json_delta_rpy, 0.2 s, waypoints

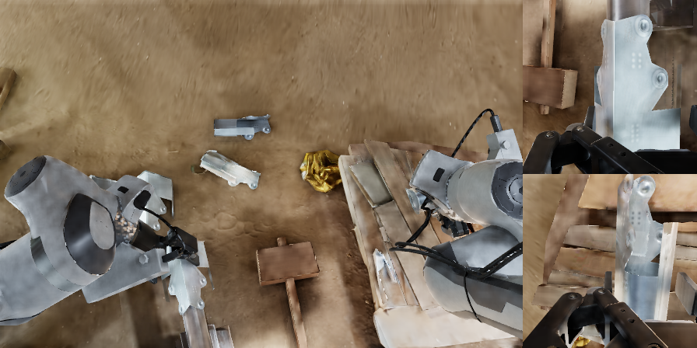R 482 -238 137, 37 0 -93, -86 -39 -34, 61. L 275 214 115, -7 -46 -89, -39 83 -40, 87. Camera 86 30 975, 43 7 -90, 15 -99 0

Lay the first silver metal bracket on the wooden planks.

{"right": {"position": {"x": -12.0, "y": 27.0, "z": 48.5}, "rotation": {"roll": 1.0, "pitch": -0.3, "yaw": -0.3}}, "left": {"position": {"x": -4.5, "y": 17.9, "z": 36.7}, "rotation": {"roll": -0.1, "pitch": -0.4, "yaw": 0.3}}}
